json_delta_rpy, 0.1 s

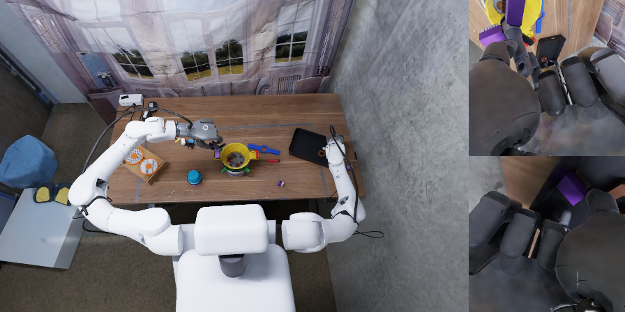R 554 -581 32, -15 -30 -94, -88 48 -1, 32, tips -51 -146 231, -49 -187 232, -17 -148 130, 6 -146 128, 25 -145 122. L 438 63 352, 29 -11 -95, 43 -87 23, 16, tips -75 152 217, -77 178 218, -37 148 124, -17 150 123, 3 155 118. Camera -130 -5 1335, 46 -2 -89, -5 -100 -1

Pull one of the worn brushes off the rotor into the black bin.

{"right": {"position": {"x": 0.5, "y": 0.2, "z": 2.0}, "grip": 0.37}, "left": {"grip": 0.00}}
